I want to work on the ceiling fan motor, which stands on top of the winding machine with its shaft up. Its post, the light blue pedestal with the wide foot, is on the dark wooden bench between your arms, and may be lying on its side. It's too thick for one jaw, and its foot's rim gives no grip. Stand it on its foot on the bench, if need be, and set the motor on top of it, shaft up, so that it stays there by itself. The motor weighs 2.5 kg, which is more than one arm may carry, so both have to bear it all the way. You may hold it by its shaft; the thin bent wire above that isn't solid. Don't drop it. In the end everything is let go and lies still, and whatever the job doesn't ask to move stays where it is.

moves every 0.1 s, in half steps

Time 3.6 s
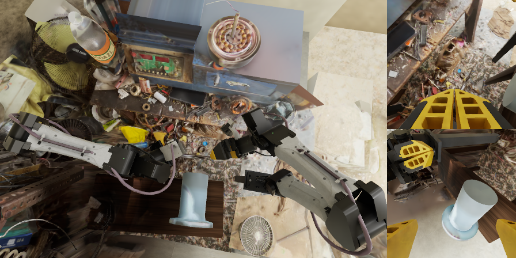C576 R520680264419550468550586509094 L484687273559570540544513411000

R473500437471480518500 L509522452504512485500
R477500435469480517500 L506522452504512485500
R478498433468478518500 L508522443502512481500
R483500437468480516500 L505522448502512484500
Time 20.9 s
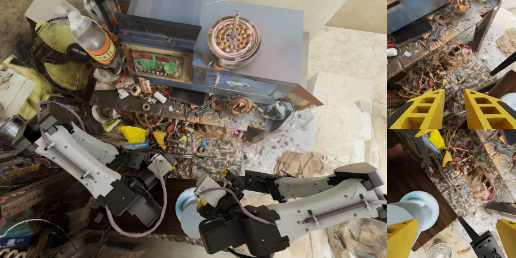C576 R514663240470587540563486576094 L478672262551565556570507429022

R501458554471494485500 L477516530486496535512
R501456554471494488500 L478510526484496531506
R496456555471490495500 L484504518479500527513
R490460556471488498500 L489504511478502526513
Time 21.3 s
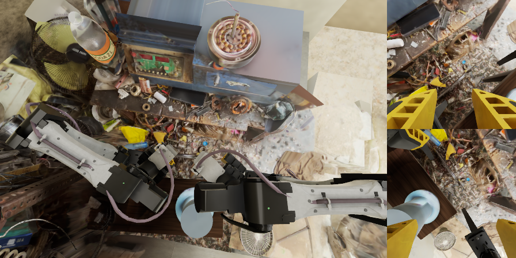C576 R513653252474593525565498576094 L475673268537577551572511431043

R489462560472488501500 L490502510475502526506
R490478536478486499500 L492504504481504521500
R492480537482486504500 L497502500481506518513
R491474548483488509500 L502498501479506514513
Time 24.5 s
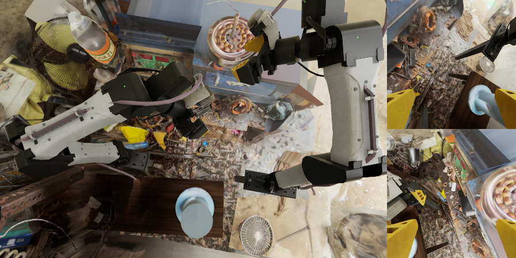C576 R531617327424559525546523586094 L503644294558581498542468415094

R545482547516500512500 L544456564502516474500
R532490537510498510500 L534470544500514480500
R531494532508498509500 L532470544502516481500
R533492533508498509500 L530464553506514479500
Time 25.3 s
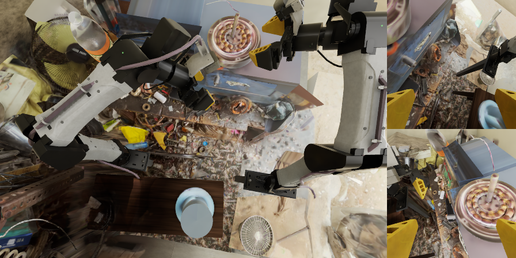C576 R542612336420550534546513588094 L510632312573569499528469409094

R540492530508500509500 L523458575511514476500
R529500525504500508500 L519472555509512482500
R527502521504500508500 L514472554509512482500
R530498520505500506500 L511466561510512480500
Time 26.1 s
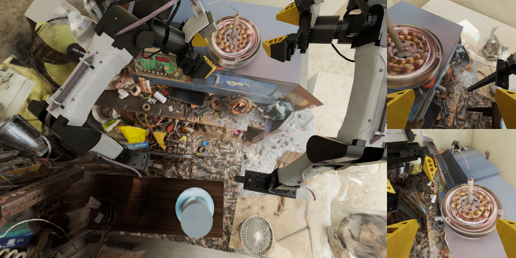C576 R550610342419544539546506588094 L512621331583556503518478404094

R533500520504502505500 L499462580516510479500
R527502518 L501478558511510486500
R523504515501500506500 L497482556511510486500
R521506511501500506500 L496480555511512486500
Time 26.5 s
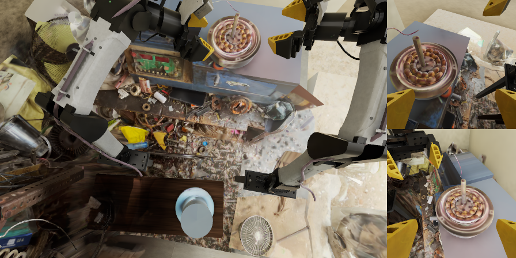C576 R553608344419542542547503588094 L511614343587549507514488402094

R523506513500500507500 L491480558511510486500
R521506511498500506500 L491488551509510489500
R517508513 L494494541506508489500
R517508511498502506500 L496496535504508491500
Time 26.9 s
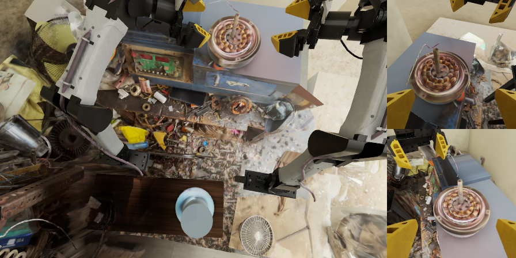C576 R555608345419540542547501588094 L509611350589544508512494401094

R516508509 L496498532502506491500
R515510507496502505500 L497498530500506493500
R513514503494500505500 L497502528499506494500
R512512504494500505500 L497506528499506494500
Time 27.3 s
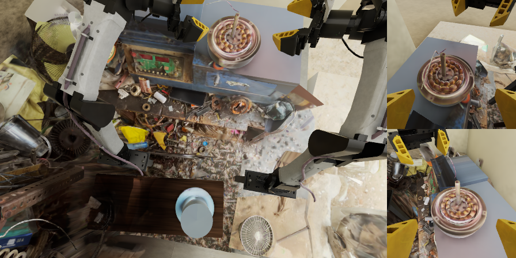C576 R556607346419539544547499588094 L508608353591541509511497401094

R512512504494502505500 L497508528499506494500
R514512505494502505500 L497508528499504494500
R514512505494502505500 L499510522496504495500
R512512504494502505500 L499512517495504496500
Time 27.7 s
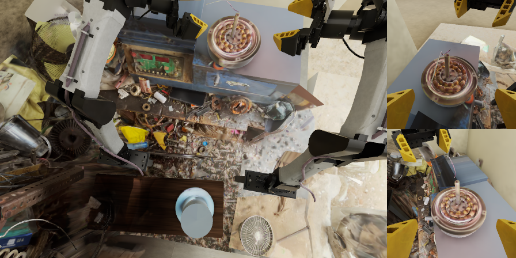C576 R557607345419539544547499588094 L507608355591540509510499401094

R511512506494500505500 L501510516495504496500
R509512504494500505500 L501512516495504496500
R509512504494500505500 L499514514494502498500
R505512504 L499516514492502497500
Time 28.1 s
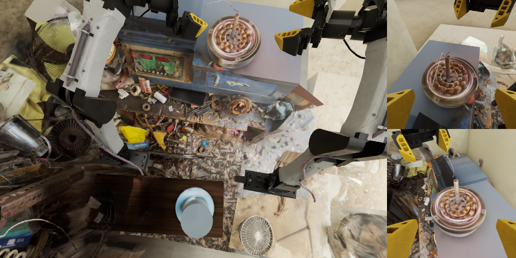C576 R558607346419538544548501588094 L507608356592539509510500400094

R502510504 L501514511494502498500
R499508502 L501508506
R500508503 L502506504
R500506500 L502502501
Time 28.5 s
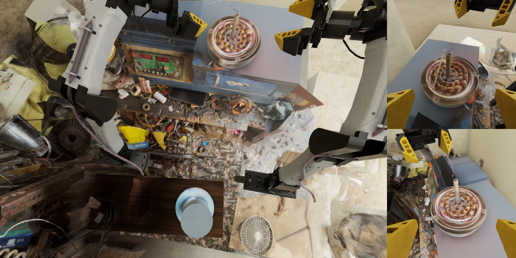C576 R558608346418538543547502588094 L507609357592539507509497400094

R500504500
hold
hold
hold
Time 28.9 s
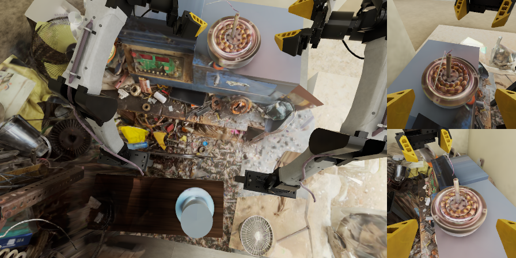C576 R558609346418538543547503588094 L507609357592538507508498400094

R486514512500498500488 L514514505500502497488
R472526524503494502488 L530524510499506494488
R459544534502488507480 L539538512494514488480
R444548533500480513485 L542542514493520482485
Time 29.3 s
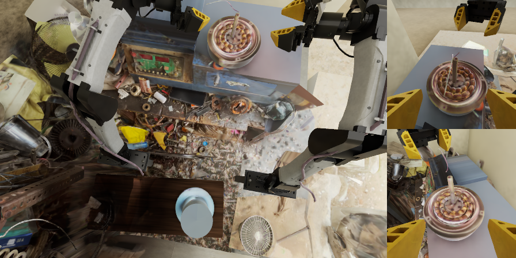C576 R556614351417536542545500589072 L510610361595532506506503400071

R449538524500480513493 L536544505488520486493
R451544525501476516487 L536546502485524483487
R447546527504474518487 L539538502487528477487
R453532519505478514494 L532530494485524483494
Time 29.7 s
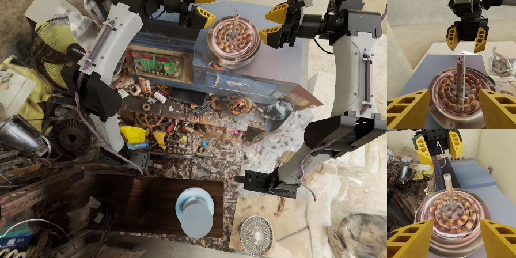C576 R550623357410529533535503594056 L516616365598521496495504400056

R446534514502476514488 L534536491480524487488
R442530516506474515488 L542528492483526482488
R451520511506478512495 L533522487484522488494
R448520508503482510492 L537530481476520495492
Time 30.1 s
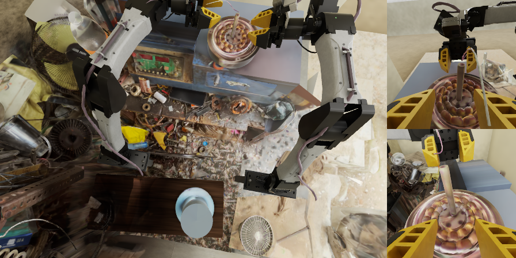C576 R543630361406523524526505597042 L520618366598510485485504401042

R448508508508484509492 L541524483482516494492
R449504504506486509500 L541520483484514495500
R449510501495490506500 L541526483479510501500
R454514500492494504500 L538524486481504505500
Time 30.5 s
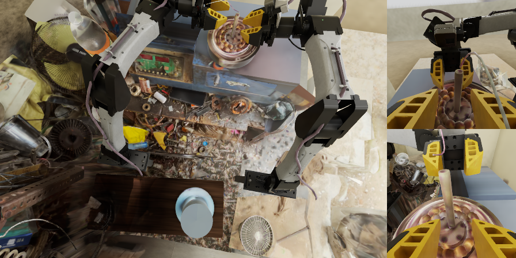C576 R537630362404518520520499598037 L526619364598505479478502402037

R457510500493496502500 L537520488486502505500
R463508499492498501500 L534514491490500503500
R468502498493498500500 L529510495493498502500
R471500498 L528510499495496504500
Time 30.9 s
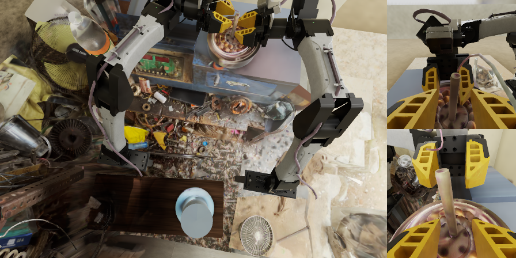C576 R533632363403517518518502598036 L529620362597505476476499403037

R472500501 L528510499495496504500
R469502504 L530508500
R470504503 L528504499
R478506503 L523498500
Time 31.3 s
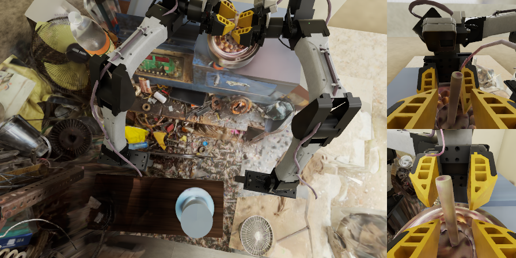C576 R531631363403517517517502598036 L532622362597506476476497403037

R483506502 L517494501
R488504503 L513492503
R488504503 L513492503
R488504503 L513492503
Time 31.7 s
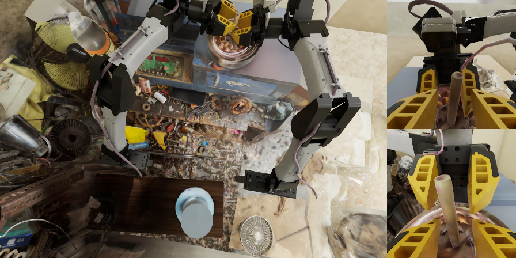C576 R530632363403517517517503598036 L532622362597506476477496403037

R488504503 L513492503
R489502501 L510494500
R492502501 L507498500
hold
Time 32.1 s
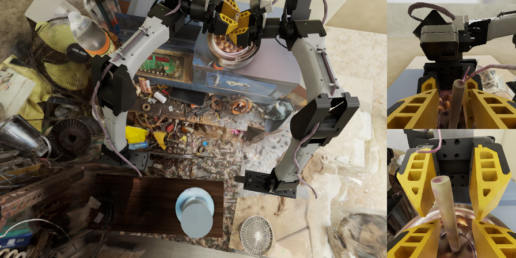C576 R529632363403519517518503598036 L533621362597506478478497403037

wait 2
R500496497
R500496497
R500496497
R500496497
R501496498
R500494497
R500494497
R500494497
R501494498
R501494498
R501494498
R498494499
R501494498
R501494498
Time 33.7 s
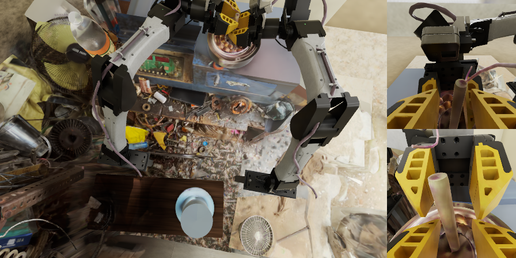C576 R529633363403519518519504598036 L534622362597506478478497402037

R500494500502500501464 L498500499500500500463
R500494500502500501464 L498500499500500500463
R502496504503502500488 L500500503500498500487
R502498501494504501489 L500502500496500502488
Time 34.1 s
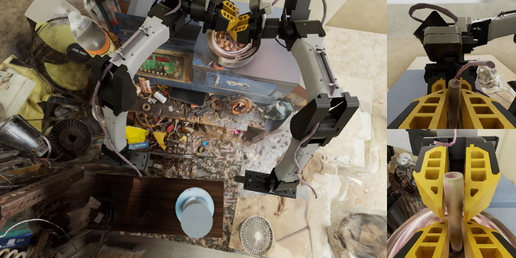C576 R528632363403518517517500599012 L534621362597506478478499402013

R502498501493504500489 L500502500496500502488
R502500501492504501490
R502498501492504501490
R503500500492504501490
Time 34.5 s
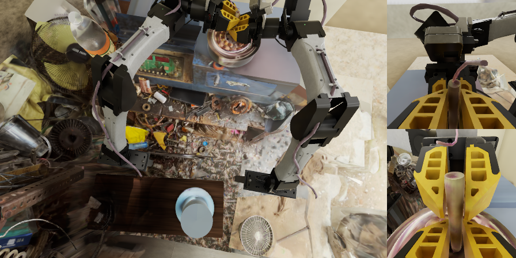C576 R529632363403518517517499598012 L534621362597506478478499402013

R503500500493502500490
R503500500493502500490
R500486500497502500490 L498488499
R500474500502500501490 L500474500500500500490
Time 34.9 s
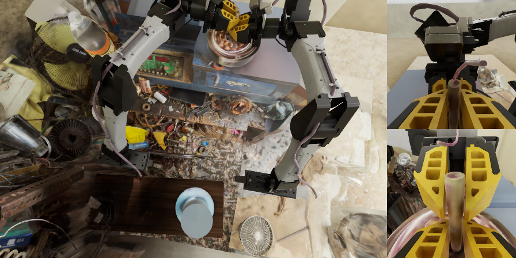C576 R529632363403518518518499598012 L534621362597507478478499402013

R500450500 L500450500
R498426499 L500426497
R498416496508496503490 L496418495504500495490
R495408494514492505490 L494412488509500492490
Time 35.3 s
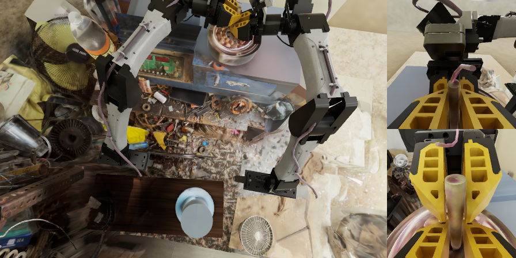C576 R529631365405523520522508597012 L535620364597509479479492403013

R494410488521490509490 L492414481513502490490
R494412485527488511490 L490418477517502488490
R493414482530488510490 L491418473520504487490
R493414482530488510490 L491420473520504487490
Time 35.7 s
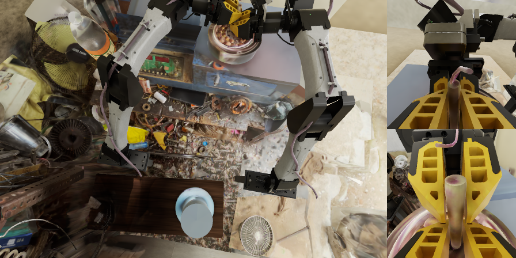C576 R530631365405525519523512597012 L535620366597510479481488403013

R492414481530488510490 L491418473521504486490
R492414481531488509490 L491418473521504486490
R492416481530488510490 L491422473521504486490
R493420480530488510490 L490426470520504487490
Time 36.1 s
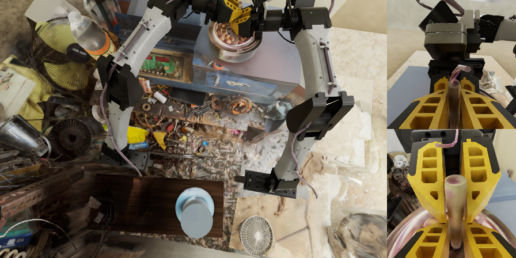C576 R530629366405525520523510597012 L535618366598510480482489402013

R493430477526488509490 L490436470516506489490
R492434474523488510490 L492440468514506491490
R492434474523488510490 L492442468514506491490
R493442472518488509490 L490448470512506491490
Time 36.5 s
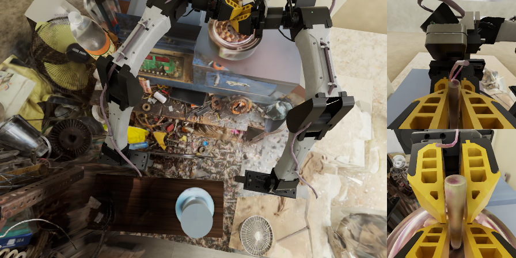C576 R529627367405523521523506597012 L535616367598509482483493402013

R495448471514488508490 L492454468508508493490
R495454471512488507490 L492462471506508495490
R495464474511490506490 L494472475502508497490
R497476480506492505490 L496482479501508498490
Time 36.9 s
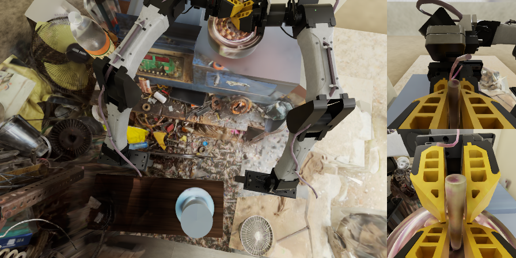C576 R529622365404519519519502598012 L534611364598507482482497402013

R498488486503496502490 L497494488500508500490
R499498494 L499502494
R500506500 L500510500
R502512504 L501516506
